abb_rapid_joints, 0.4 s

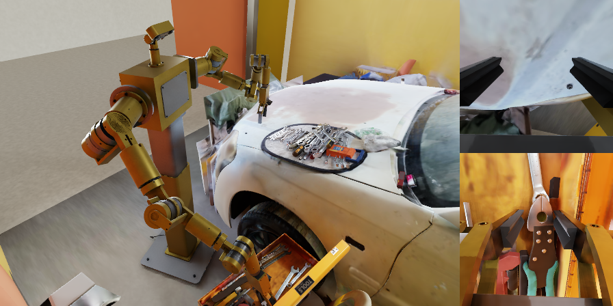R joints -48 57 74 -26 43 55 -74, 637 -479 -342, 26 6 -96, 86 -47 21, 44. L joints 33 50 -63 -115 -78 134 -70, 349 470 -34, 0 -3 -100, -2 -100 3, 91. Camera 695 -1069 787, -28 78 -56, 94 34 0
T_ROB_R: MoveAbsJ [-48.4,56.9,73.7,-25.6,43.4,55.4,-73.7], vmax, fine, tool0;
T_ROB_R: g_MoveTo 44.5;
T_ROB_L: MoveAbsJ [33.4,50.2,-62.9,-114.5,-78.2,134.3,-69.6], vmax, fine, tool0;
T_ROB_L: g_MoveTo 91.0;

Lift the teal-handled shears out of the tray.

T_ROB_R: MoveAbsJ [-50.6,54.5,72.1,-30.5,44.1,57.5,-71.4], vmax, fine, tool0;
T_ROB_R: g_MoveTo 46.1;
